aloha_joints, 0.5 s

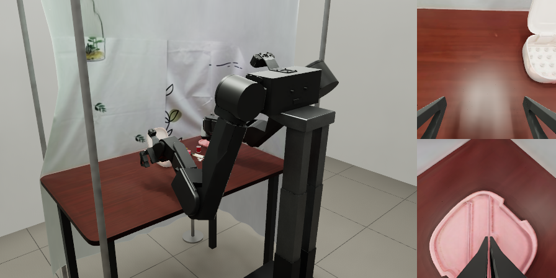R joints -44 -5 15 -45 -10 -58 50, 615 -214 21, 43 -41 -80, -69 -72 0, 2. L joints 7 -18 -10 106 15 14 -60, 465 245 85, 76 0 -64, 0 -100 0, 96. Camera -768 982 699, 72 -61 -34, -65 -76 0
[0.126, -0.309, -0.177, 1.853, 0.259, 0.248, -1.048, 0.96, -0.762, -0.087, 0.265, -0.783, -0.169, -1.013, 0.870, 0.02]

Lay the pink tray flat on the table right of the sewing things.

[0.126, -0.309, -0.177, 1.853, 0.259, 0.248, -1.048, 1.00, -0.764, -0.097, 0.262, -0.769, -0.167, -1.013, 0.872, 0.00]
